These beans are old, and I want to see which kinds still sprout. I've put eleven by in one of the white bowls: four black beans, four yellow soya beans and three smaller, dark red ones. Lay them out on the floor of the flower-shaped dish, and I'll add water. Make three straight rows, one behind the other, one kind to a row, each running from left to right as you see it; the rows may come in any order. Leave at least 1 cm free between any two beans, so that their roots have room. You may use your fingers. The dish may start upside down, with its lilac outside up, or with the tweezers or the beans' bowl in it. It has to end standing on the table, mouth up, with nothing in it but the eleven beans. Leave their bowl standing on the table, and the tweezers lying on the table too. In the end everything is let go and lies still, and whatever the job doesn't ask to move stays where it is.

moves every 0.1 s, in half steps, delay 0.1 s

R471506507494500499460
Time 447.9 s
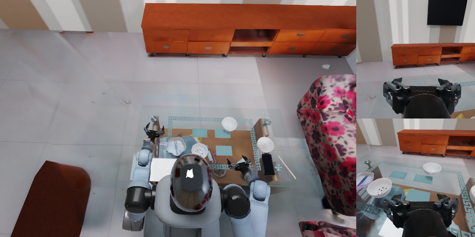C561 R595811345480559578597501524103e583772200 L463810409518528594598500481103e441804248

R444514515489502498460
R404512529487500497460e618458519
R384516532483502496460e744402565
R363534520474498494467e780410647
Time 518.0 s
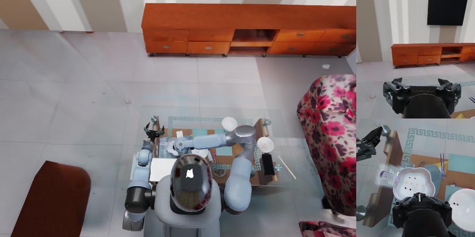C561 R501835367495596529599501515006e593739348 L463810409518528594598500481103e441804248

R497520503e484486510
R499500504
R497494503
R496496501
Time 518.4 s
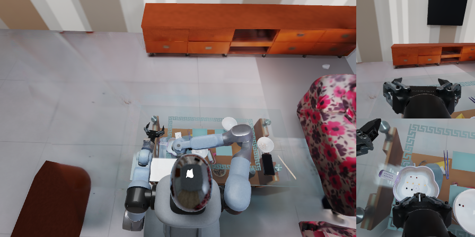C561 R501838367496596529599500514006e590739349 L463810409518528594598500481103e441804248

R496496501
R496496501
R496498501
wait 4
R500522508
R497544515
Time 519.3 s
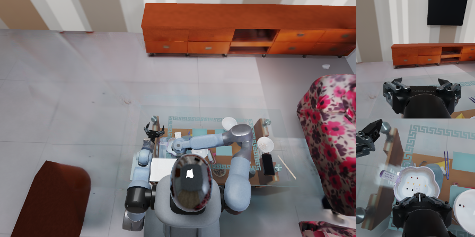C561 R500839368495595529599501515006e590739349 L463810409518528594598500481103e441804248

R504544507
R504532501
R502518500
R501514498
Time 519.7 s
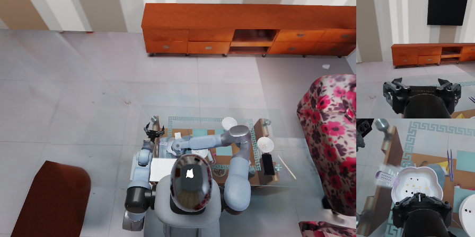C561 R500845370495596529599501514006e588742349 L463810409518528594598500481103e441804248

R501508498500500498514
R501504496500500498508e495494503
R501502498500500500505
hold
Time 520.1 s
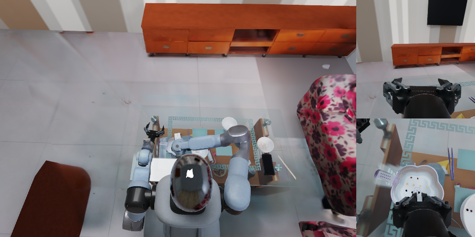C561 R500846369495596529599501514014e588742349 L463810409518528594598500481103e441804248

hold
hold
R501476498
R501448498
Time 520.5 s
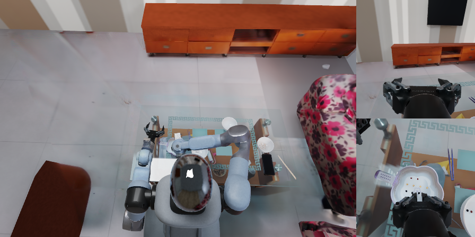C561 R501845369496596528599500514014e590739349 L463810409518528594598500481103e441804248

R518418498500494500500
R537406491500488500500
R572436481502478501500
R593472470502470501500
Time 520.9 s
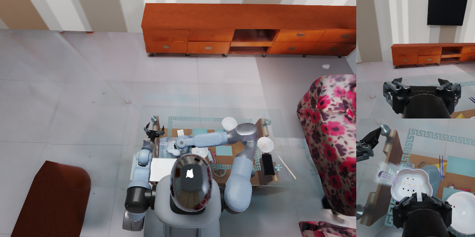C561 R508829368492595529597501523014e601731344 L463810409518528594598500481103e441804248

R612498459498470499500
R608500460498468500500
R600502464500472500500e609484404
R592502464498474500500e592486402
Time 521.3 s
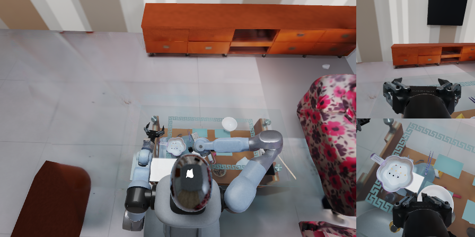C561 R532829362487596527589499545014e623724330 L463810409518528594598500481103e441804248

R561502471498482500500
R543500484500490500500
R514498490500494500500
R505500497e500486500
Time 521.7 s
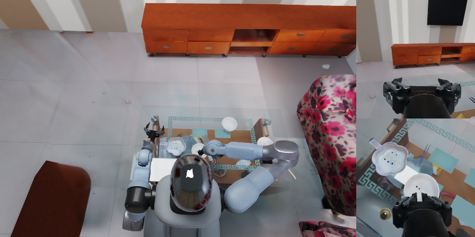C561 R542830357485596524585500553014e633722318 L463810409518528594598500481103e441804248

Re497488505
hold
hold
hold
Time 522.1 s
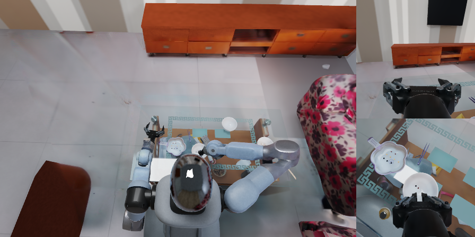C561 R542830357485596525585500553014e632723319 L463810409518528594598500481103e441804248

R494524508499512502500
R490546519500526502500
R495562522500528498500
R492566518498526499500
R499548513500516498500
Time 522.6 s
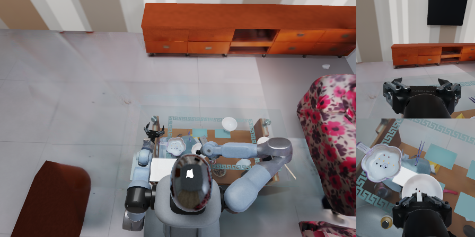C561 R538840361489596527593501536014e628727324 L463810409518528594598500481103e441804248

R503528505
R505516503
R505514503
R502510501
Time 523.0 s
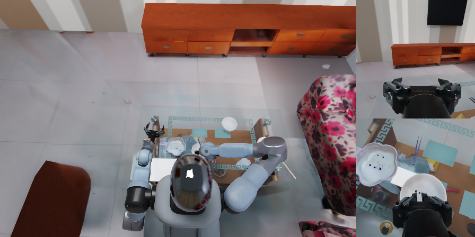C561 R539844362490596527594500535014e626731327 L463810409518528594598500481103e441804248

R502506501
R502504501
R502504501
R502504501
R502504500
R504502499
R504502499
R504504499498500500491
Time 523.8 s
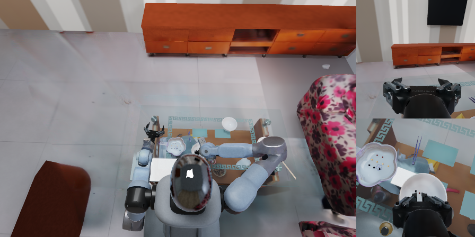C561 R539844362490596527594500535014e626731327 L463810409518528594598500481103e441804248

R502502500498500500491
R506502501500500498495
hold
hold
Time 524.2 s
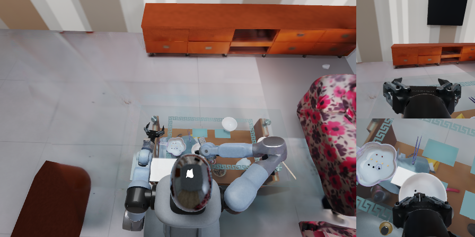C561 R539845362490596527594500535004e626730326 L463810409518528594598500481103e441804248

hold
R500472500
R498444500
R473414515503504503500
R454402521503506503500
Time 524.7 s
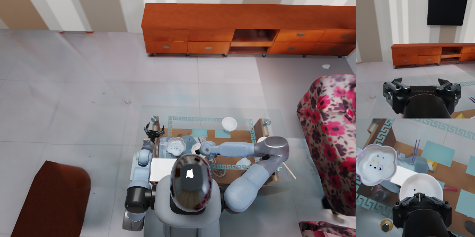C561 R539836362491596526595500532004e624729328 L463810409518528594598500481103e441804248

R419436538504508501500e447506554
R395476552504514501500e411532577
R386504550500518502500
R392506556500518502500
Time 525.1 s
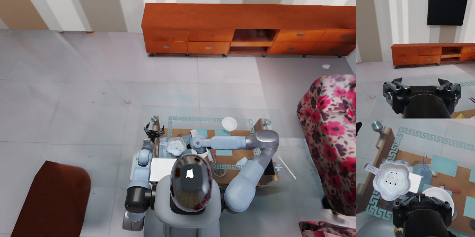C561 R520828370493596528597500523004e611730339 L463810409518528594598500481103e441804248

R407524549500514502500
R422542545502514500500
R457544527500510498500
R483536514
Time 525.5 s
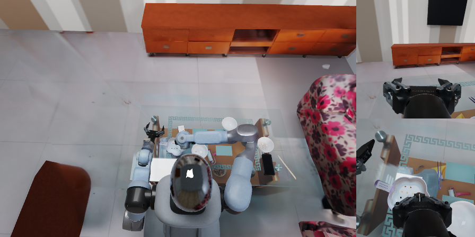C561 R504835377496596528599500515004e595736347 L463810409518528594598500481103e441804248

R498520509
R494506501
R494498501
R494498501
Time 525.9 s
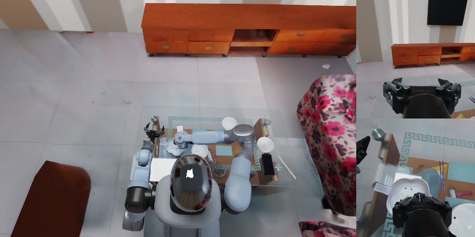C561 R504838378496596528599500514004e592738348 L463810409518528594598500481103e441804248

R494498501
R494498501
R496498501
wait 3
R497522507
R497544515
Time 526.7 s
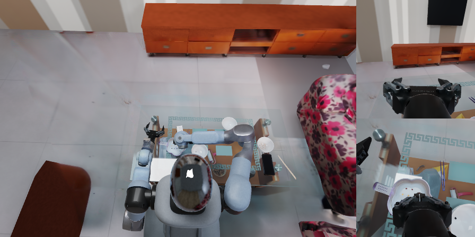C561 R503839379495596529599501514004e592739348 L463810409518528594598500481103e441804248

R504544507
R505530503
R502516501
R502510500
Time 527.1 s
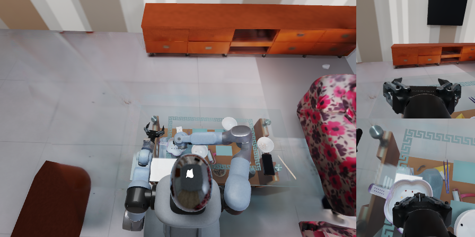C561 R503845380496596528599500514004e590742348 L463810409518528594598500481103e441804248

R502506500500500500510
R502504500500500500510
R504502499500500500508
hold
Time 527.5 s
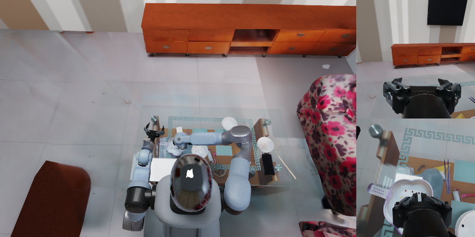C561 R503846380495596529599501514012e590742348 L463810409518528594598500481103e441804248

hold
hold
hold
R500466498
R500432498
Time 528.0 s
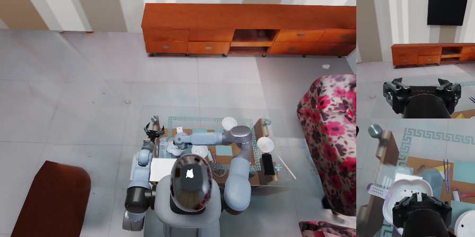C561 R504845379496596528599500514013e593740347 L463810409518528594598500481103e441804248

R525410486
R555408464
R584448439
R594480426
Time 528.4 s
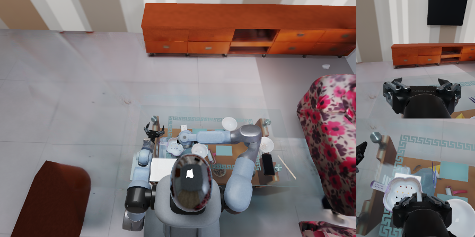C561 R514829374496596529599501513013e604733343 L463810409518528594598500481103e441804248

R601504416
R592500421
R566500441
R542498461
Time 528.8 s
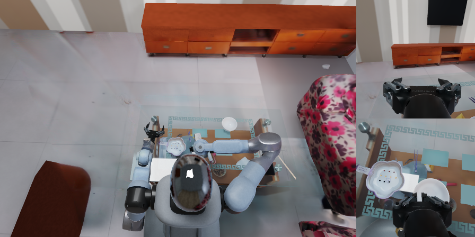C561 R534830359496596529599500514013e621730331 L463810409518528594598500481103e441804248

R517498484
R505498495
hold
hold
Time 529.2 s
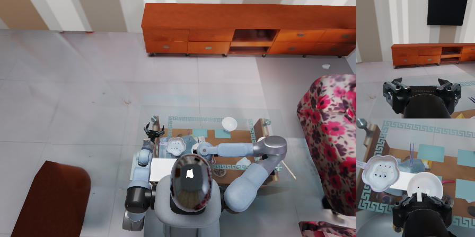C561 R536829357495596529599500514013e625730328 L463810409518528594598500481103e441804248

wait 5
R499524513
R498548525
R502564526
R502564524
R503546512
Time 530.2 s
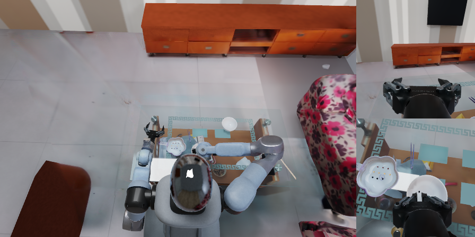C561 R535841363495596529599501515013e623734329 L463810409518528594598500481103e441804248

R504526501
R500516500
R500516500
R500510500
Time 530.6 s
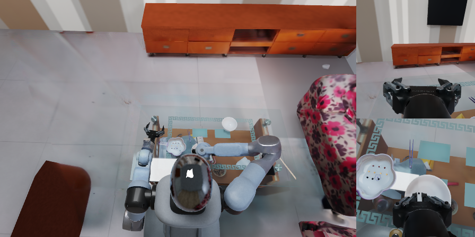C561 R536843363495596529599501515013e622736330 L463810409518528594598500481103e441804248

R500506500
hold
hold
hold
R500502500500500500492
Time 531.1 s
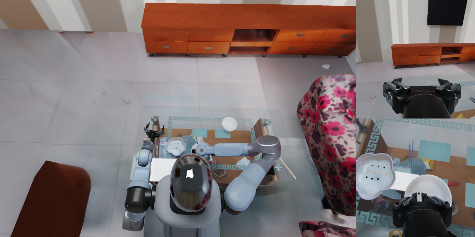C561 R536844363495596529599500515013e621736330 L463810409518528594598500481103e441804248

R502502500500500500492
hold
hold
hold
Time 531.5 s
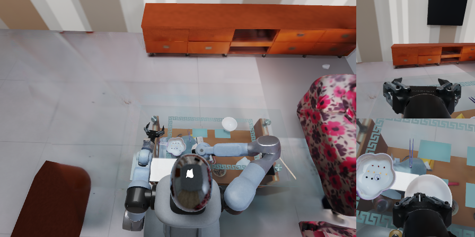C561 R536844363495596529599501515005e621735330 L463810409518528594598500481103e441804248

hold
R500472500500500500506
R500442500
R467412510
R439406510
R401444515
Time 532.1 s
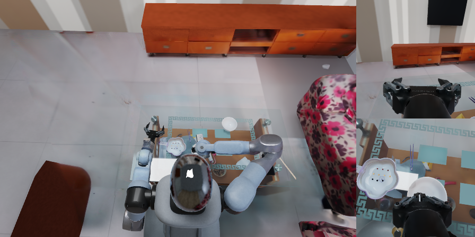C561 R531830363496596528599500514005e617732334 L463810409518528594598500481103e441804248

R381486520
R389524518
R406540520
R449544512
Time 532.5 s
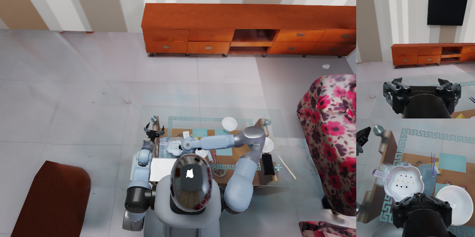C561 R508833366495596529599501515005e602735344 L463810409518528594598500481103e441804248

R481540509
R497524503e485496508
R496506501e489486507
R499494504
